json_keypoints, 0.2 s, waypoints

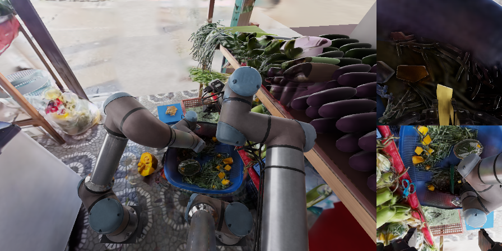R 373 -183 683, 51 0 -86, -2 100 -1, 88. L 524 -68 188, 0 0 -100, 93 36 0, 19. Camera -111 -40 1163, 64 -1 -77, 2 -100 3
{"right": {"points": [311.9, -183.1, 786.3, 373.9, -236.9, 683.6, 371.7, -129.3, 682.3]}, "left": {"points": [523.9, -67.8, 307.7, 542.3, -60.6, 187.7, 505.4, -74.7, 187.7]}}

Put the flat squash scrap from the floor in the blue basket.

{"left": {"points": [523.9, -67.8, 307.7, 557.8, -54.7, 187.7, 490.0, -80.6, 187.7]}}
